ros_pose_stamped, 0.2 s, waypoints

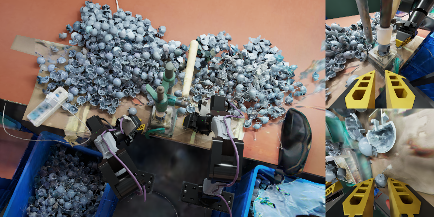R 266 -24 24, 1 61 -79, -4 -79 -61, 23. L 209 160 83, 68 -62 -38, -67 -74 1, 15. Camera -111 -4 1378, 30 7 -95, 24 -97 0
right_pose: {position: {x: 0.2662, y: -0.0244, z: 0.0244}, orientation: {x: -0.947, y: 0.023, z: 0.001, w: 0.320}}
right_gripper: {position: 0.0225}
left_pose: {position: {x: 0.2094, y: 0.1601, z: 0.0825}, orientation: {x: 0.776, y: -0.299, z: 0.517, w: 0.204}}
left_gripper: {position: 0.0148}

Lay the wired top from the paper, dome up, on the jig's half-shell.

right_pose: {position: {x: 0.2636, y: -0.0260, z: 0.0202}, orientation: {x: -0.947, y: 0.025, z: 0.004, w: 0.319}}
right_gripper: {position: 0.0355}
left_pose: {position: {x: 0.2095, y: 0.1599, z: 0.0828}, orientation: {x: 0.776, y: -0.299, z: 0.517, w: 0.203}}
left_gripper: {position: 0.0144}
